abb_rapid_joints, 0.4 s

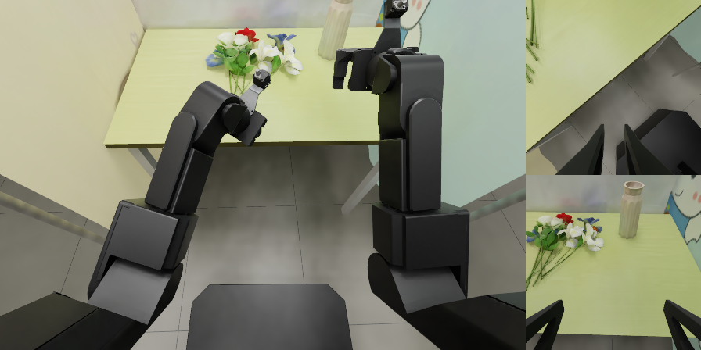R joints -22 1 4 -105 -1 -3 67, 650 -181 242, 87 3 -50, 3 -100 0, 99. L joints 22 -2 -18 94 18 -18 -84, 579 41 123, 40 -35 -85, -64 -77 1, 19. Torso joints 60. Base. Camera 218 25 547, 49 -1 -87, -1 -100 0
T_ROB_R: MoveAbsJ [-22.3,1.4,4.5,-104.8,-1.2,-3.0,66.8], vmax, fine, tool0;
T_ROB_R: g_MoveTo 99.0;
T_ROB_L: MoveAbsJ [22.1,-2.2,-18.1,94.0,18.4,-17.7,-83.6], vmax, fine, tool0;
T_ROB_L: g_MoveTo 19.5;
Set_torso [60.0];
Set_base [0.0,0.0,0.0];

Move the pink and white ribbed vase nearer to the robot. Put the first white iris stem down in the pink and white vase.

T_ROB_R: g_MoveTo 98.8;
Set_base [19.7,-3.1,0.0];
